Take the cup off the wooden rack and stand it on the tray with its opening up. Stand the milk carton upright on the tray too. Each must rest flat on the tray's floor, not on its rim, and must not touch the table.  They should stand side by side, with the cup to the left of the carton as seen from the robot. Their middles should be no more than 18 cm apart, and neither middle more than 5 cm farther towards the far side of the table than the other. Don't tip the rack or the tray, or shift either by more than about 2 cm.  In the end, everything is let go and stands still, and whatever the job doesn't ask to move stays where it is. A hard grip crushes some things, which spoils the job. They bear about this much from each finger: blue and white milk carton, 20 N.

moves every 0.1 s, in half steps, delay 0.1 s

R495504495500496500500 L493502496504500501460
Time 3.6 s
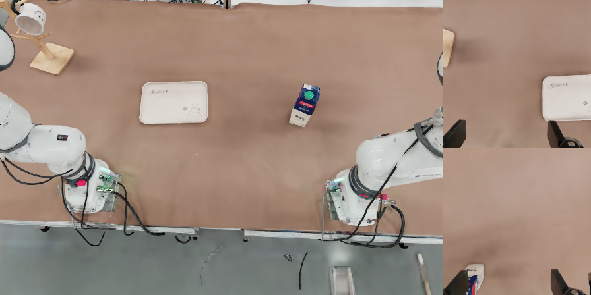C568 R652648445499600495597499474085e631600333 L377652458500600491600500498085e366601348

R490508491502492500500 L483504494508500502460
R473520475503482503500 L459508482518502504460
R457530464507470504500 L436510467527504508474
R433546442511456505500 L400512442541508511489
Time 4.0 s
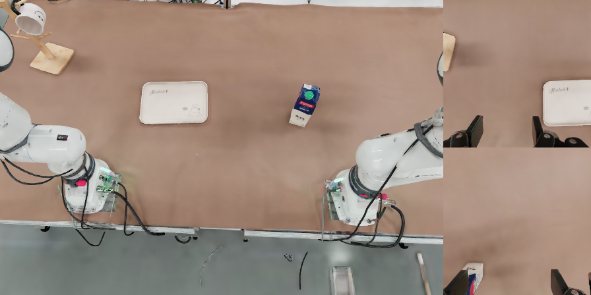C568 R651650445499600495597500478085e631600332 L375653460500600495600500498049e366600345

R415556421515446507500 L372514422552508516500
R397566401519436508500 L348520402561510520500
R390574389520430511500 L339528389569510522500
R385580382522426511500 L344534384569512522500
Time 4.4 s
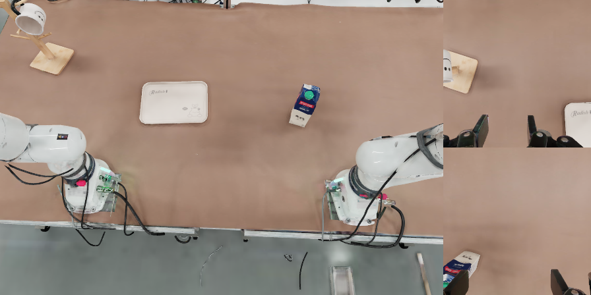C568 R640658437498600499600503505085e630598319 L357654457495598521600506497043e364599323

R386582380522424511500 L355538387565512521500
R387584382522424511500 L383534402555510519500
R389582384522426511500 L408528419547508517500
R390582389522426513500 L440518441534506514500
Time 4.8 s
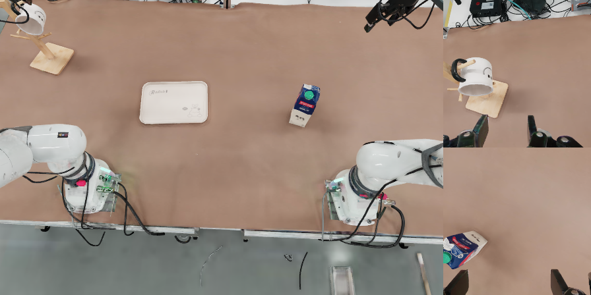C568 R624670422492600504591505542085e630600300 L334659445489585551599515497043e363605294

R389580391522426513500 L460510458524506514500
R391580393522424513500 L479502475514504511500
R391578395522426513500 L489496483506502510500
R398586407522432513500 L494492488502502509500
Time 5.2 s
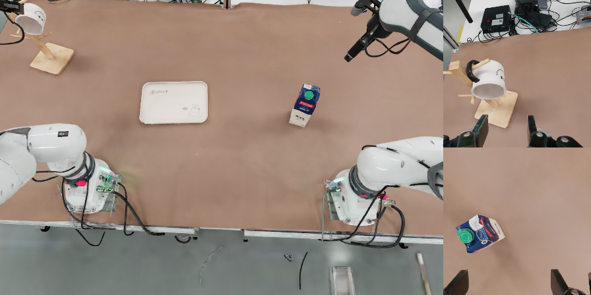C568 R608683408485599507568505573085e635604285 L328662440488578562598518497043e364611284

R404592417520440513500 L494492488502502509500
R425590442516458510500 L494490490502502509500
R443586462512472509500 L494492488503502507500
R463564481509484506500 L496492489
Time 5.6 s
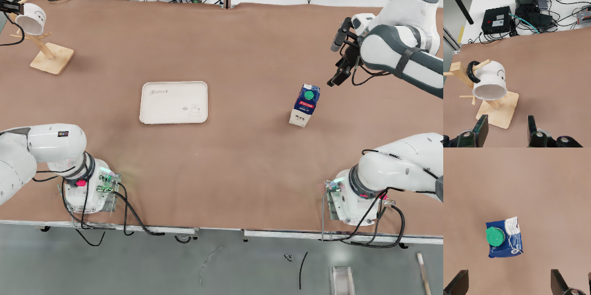C568 R595698397479597508544502590085e642608279 L328661440487577562598519496043e364611284

R475544492507490506500 L496494489
R484520500505494505500 L498498491
R485506503503496505500 L499500494
R487500503
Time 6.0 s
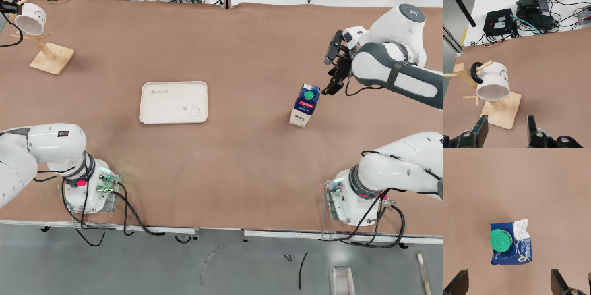C568 R593705395478597510540500591085e643608279 L327660438486576563598521496043e364612282

R487498503
R487498503
R487498503
R489498504
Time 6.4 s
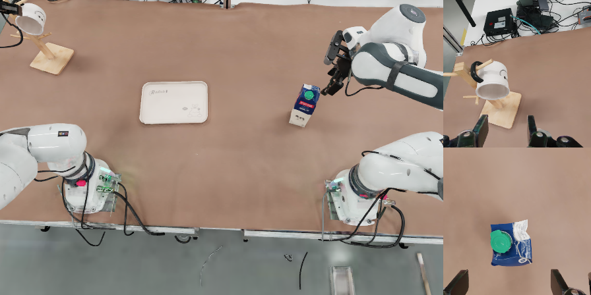C568 R592705395477597510540500592085e644608279 L327661438486576563598521496043e364612281

R491500502
R496500501
hold
hold
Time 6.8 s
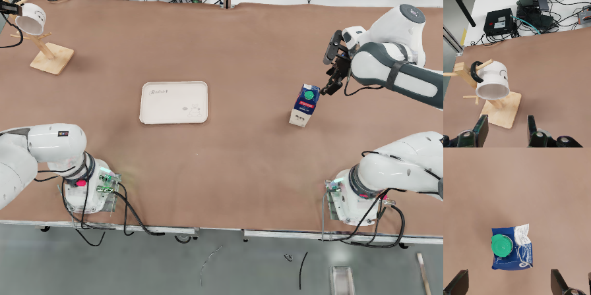C568 R591705395476597510539500592085e644608279 L327661438486576563598521496043e364612281

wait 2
R498506502 L496508509500498498500
R495514503 L493516515503496497500
R487536505500496500500 L482538533508492492500
R480556506500494500500 L470560549513488487500
R476578507498494500500 L457596572519484480500
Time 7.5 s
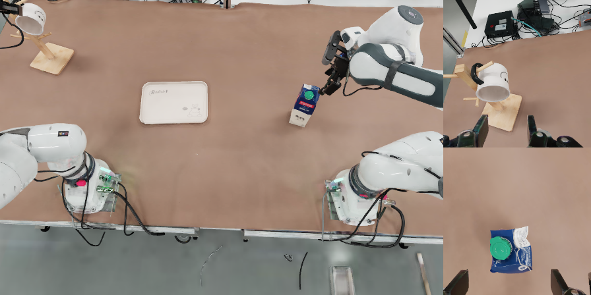C568 R590707396475596511539500592085e643607282 L327662439486575565598521497043e364611283

R474590506 L449622589520482474500
R478588505 L455640600521482472500
R480582506 L463650608519482471500
R487562505 L475638599516486477500
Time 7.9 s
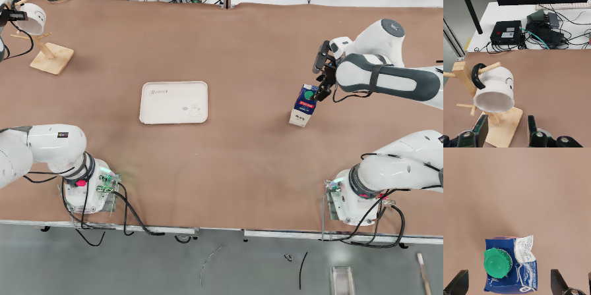C568 R586719397475596510537500593085e641603291 L320677449488567573599511507043e357605296

R491544504 L480622588510488484500
R495528503 L483586566506492491500
R496516501 L483552549503492497500
R498508500500498500480 L480520532502494498500
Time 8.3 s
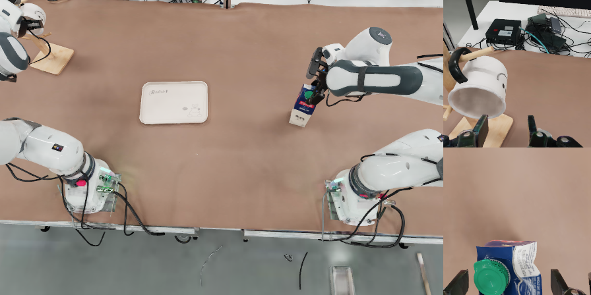C568 R584727398476597509537500593085e638600299 L319695460491564576599501511043e344601318

R498504500502498502480 L481504520502494498500
R498502500502498502481 L483500512502494498500
L486500509
L490500508
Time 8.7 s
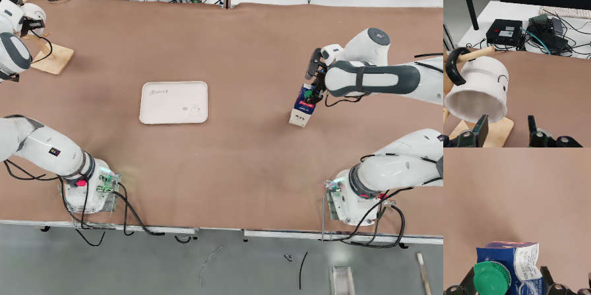C568 R584727398476597509536500593066e637600301 L317697462490564576599501512043e342601322

L492500508
R502490498 L492502508
R503480497 L494502507
R503452497 L495504505
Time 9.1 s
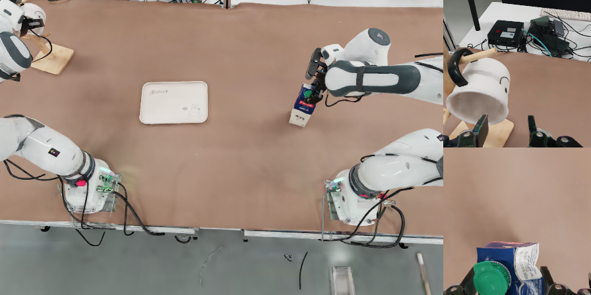C568 R584727398476597509536500593066e638600300 L317696463490563577599500513043e342601323

R503424497 L495502503
R503414497 L498502502
R509414498e515522423
R515436495e508518438
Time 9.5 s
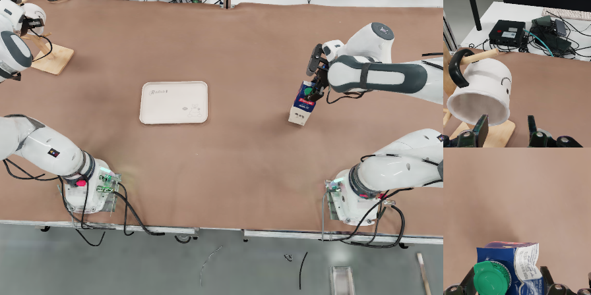C568 R582721399474596509535501594066e639601297 L316697463489564576599500514043e343601324

R518458494501504494500
R516474493499504494500
R514482493499504494500
R512484492497504493500
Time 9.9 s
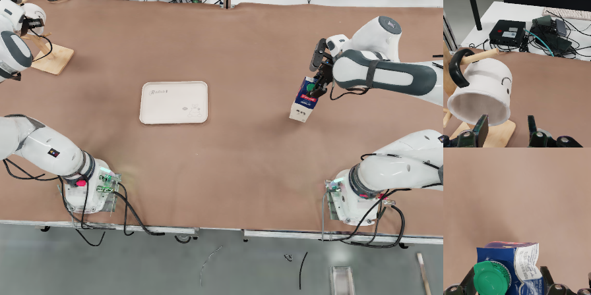C568 R583717399473596510535500594066e640602293 L316697463489564576599501514043e343601325

R512484494497504493500
R511484496499504494500
R508484500
R504490499
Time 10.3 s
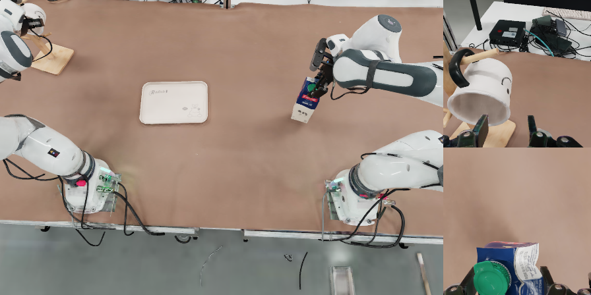C568 R584716398475596509536501593066e639602291 L316697463489564576599501514043e343601325

R502496498
hold
R500504500
R500506500
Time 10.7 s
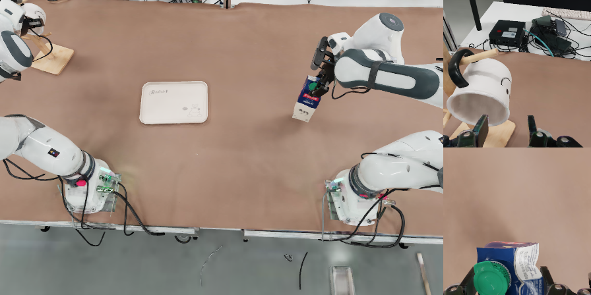C568 R584714398476597509536500593066e640603290 L316697463489564576599501514043e342601325

R500506500
R500506500
R500506500
R500506500
R500506500
R500506500
R489504502 L497504503
R481504504500498500500 L496510509
R451504509500494500500 L494526527
R423502513500492500500 L492540545
R382500524500490502500 L491550566
R349500531500490502500 L490556580499502506500
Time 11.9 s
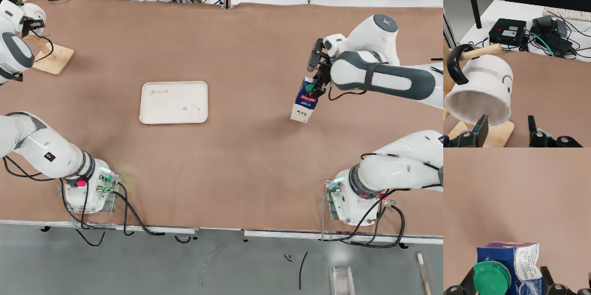C568 R580715397477597509534499594066e639602292 L315701465490564577599497515043e339602329

R321502539499488504500 L491544576498504508500
R304506542497486505500 L492532570500502508500e496516589
R297508544495486505500 L492516552500502508500
R295510546495486505500 L492506535501502506500
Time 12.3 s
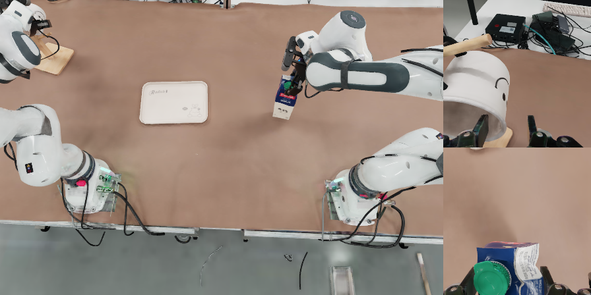C568 R558714400477597509526497596066e632599304 L315709474491564576599498514043e335605342

R294510548495486505500 L491502521501500506500
R296510548497486505500 L489502514
R298508548497486503500 L491502512499500504460
R300508549497486503500 L495502511499502504460
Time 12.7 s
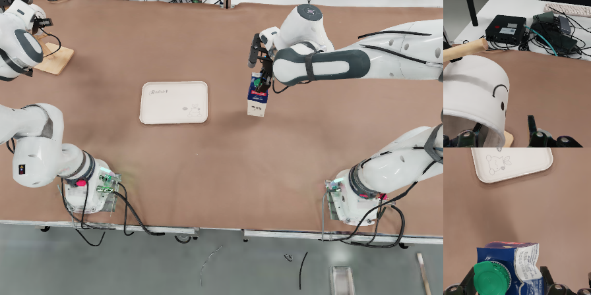C568 R530715404476597505519499598066e619599322 L314710477490564576599499514042e334606346

R298508548497486503500 L497498512501502504460
R299508545498486502500 L498500510499502504474
R300508543496484501500 L500500508500502502489
R300508543496484501500 L505502507500502502492
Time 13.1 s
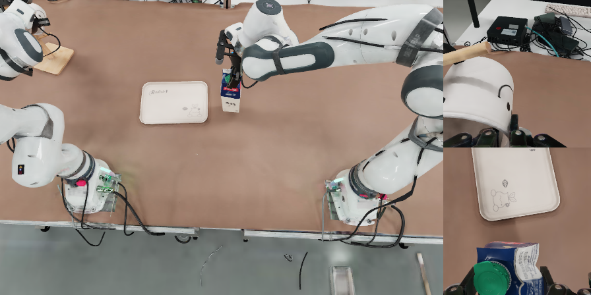C568 R503715408475597504511498599066e605605337 L313709478489563577599500515008e334606346

R306508542496486501500 L505496505500502502492
R314508544496486501500 L507490506500502502492
R337510539498488502500 L507486504
R358508537498490500500 L507482504
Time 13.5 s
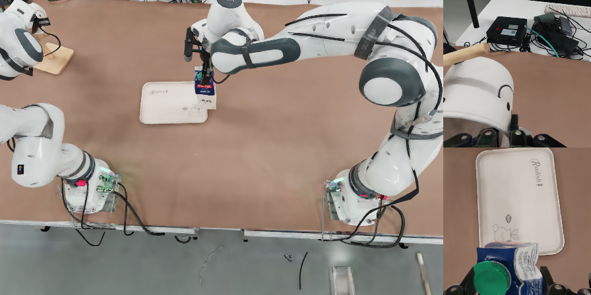C568 R477715412474597501503499600066e591615349 L314709478489563577599500514008e334606346

R394508531498494500500 L510480502
R420504525 L510482500
R450502521 L521478499
R470500516 L533476499
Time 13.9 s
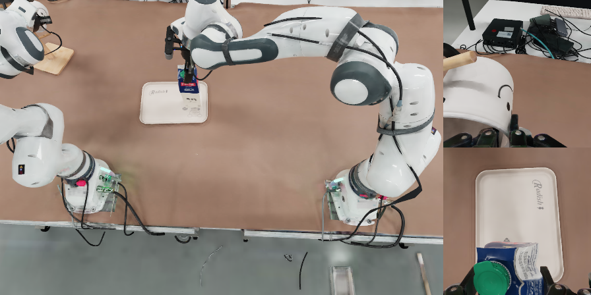C568 R463716415474597499499500600066e581626355 L316707479491563577599500512008e335606346

R483500512 L552472497
R490500508 L565472492496496501493
R490502506 L572474490495494503493
R490502506 L571480485493494505493
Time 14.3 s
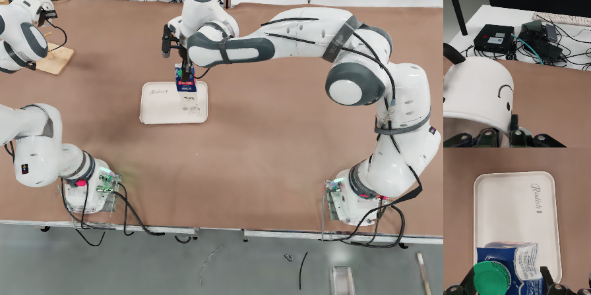C568 R461716416474597499499500600066e579628356 L326701481493562578599498511008e341603345

R491504504 L557490484492492506493
R493504503 L548500486493492505493
L533504489495496505493
L522504493495498505493
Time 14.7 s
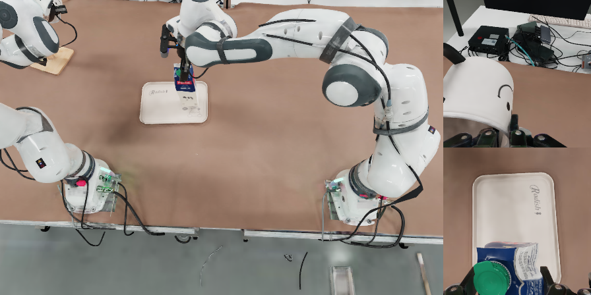C568 R460717416475597500499500600066e578629356 L337697480491563577599499513008e353600342

L501504494
R504496499 L489504495
R504498499 L484502498
R504498499 L484502498
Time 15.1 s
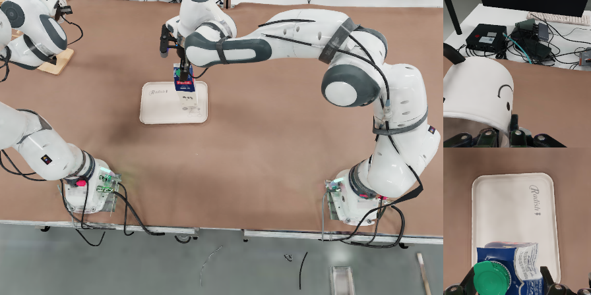C568 R460717417474597500499500600066e578630356 L341698480490564577599500513008e356600342

R504498499 L488502499
R504498499 L490502500
R504498499 L492502500
R504498499 L494500501
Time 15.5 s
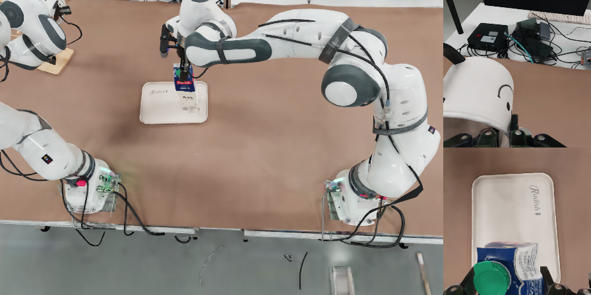C568 R460717417474597500499500600066e578630356 L340698479489564576599500514008e356600342

R504498499 L496500501
R504498499
R504498499
R504498499
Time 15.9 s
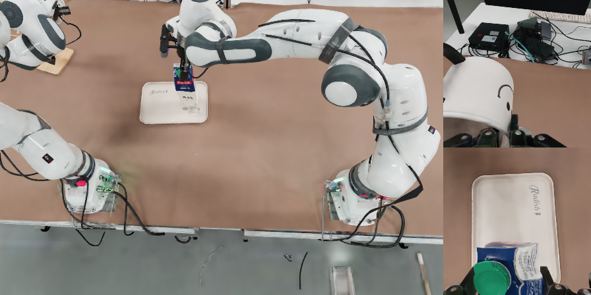C568 R460717417474597500499500600066e578630356 L339698479489564576599501514008e356600342

R504498499
R503498497
R503500497
R503502497
R503502497
R503502497
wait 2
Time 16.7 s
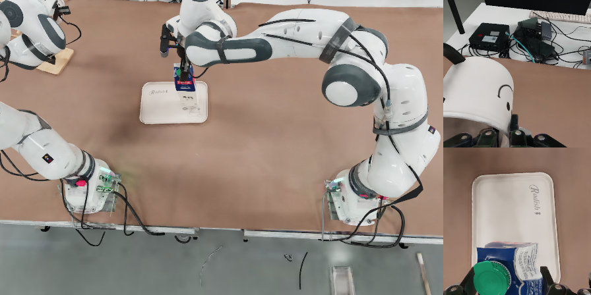C568 R460717417475597500499500600066e578630356 L339698480489564576599501514008e356600342

hold
hold
hold
hold
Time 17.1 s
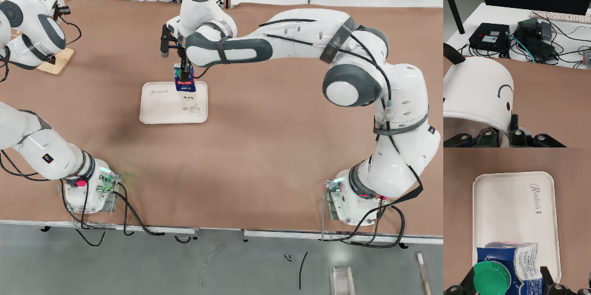C568 R460716416475597499499500600066e578629356 L339698479489564576599501514008e357600342

hold
R492510500 L504502499498500498493
R487520501 L509502496497498497493
R479540501 L521506488491496494493
R470560504 L531508482487494493493
R470562504 L533506483490498491493
R472550506 L525502489491498494493
